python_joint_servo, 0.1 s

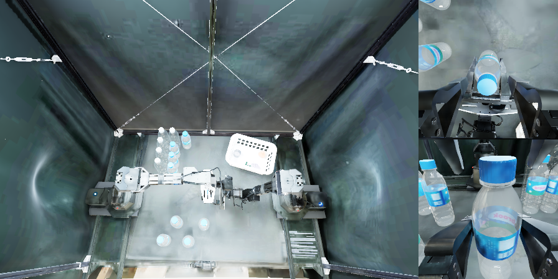R joints -3 21 48 -1 -68 0, 12 18 118, 2 100 -2, 100 -2 1, 48. L joints 2 23 -25 -1 92 -2, 13 9 194, 0 0 -100, 100 5 0, 57. Camera -230 13 1252, 45 -1 -90, 1 -100 2
right.servo_j([-0.057, 0.364, 0.839, -0.016, -1.195, -0.005])
right.gripper.move(0.048)
left.servo_j([0.040, 0.397, -0.435, -0.022, 1.607, -0.033])
left.gripper.move(0.057)

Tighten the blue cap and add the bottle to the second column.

right.gripper.move(0.028)
